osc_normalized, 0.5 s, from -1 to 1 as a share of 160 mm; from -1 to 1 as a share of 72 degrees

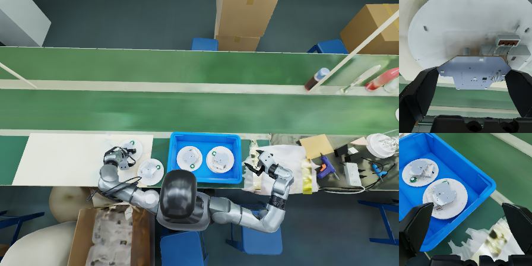R 226 -303 228, 54 60 -59, 73 -68 -2, 82. L 263 378 39, 40 7 -92, -17 99 0, 76. Camera 50 -43 1041, 33 0 -94, 6 -100 2

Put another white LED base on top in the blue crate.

[0.000, 0.000, 0.000, 0.000, 0.000, 0.000, -1.00, 0.018, -0.146, 0.468, -0.001, -0.006, 0.034, -0.51]
